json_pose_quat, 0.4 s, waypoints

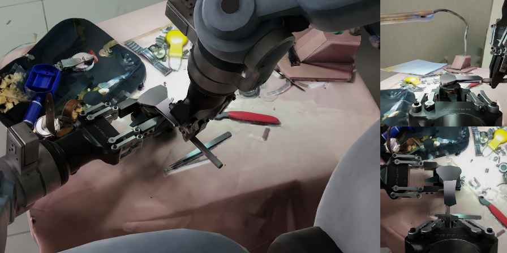R 469 58 58, 20 11 -97, 40 -92 -2, 9. L 543 92 41, 42 -90 -14, -91 -42 -1, 40. Camera -71 226 848, 57 -18 -80, -27 -96 2
{"right": {"position": [0.469, 0.058, 0.058], "rotation": [0.035, -0.972, -0.203, -0.110], "gripper": 0.009}, "left": {"position": [0.543, 0.092, 0.041], "rotation": [0.350, 0.634, -0.410, 0.554], "gripper": 0.040}}

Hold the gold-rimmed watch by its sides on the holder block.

{"right": {"position": [0.490, 0.025, 0.056], "rotation": [0.048, -0.901, -0.423, -0.086], "gripper": 0.000}, "left": {"position": [0.543, 0.092, 0.042], "gripper": 0.025}}
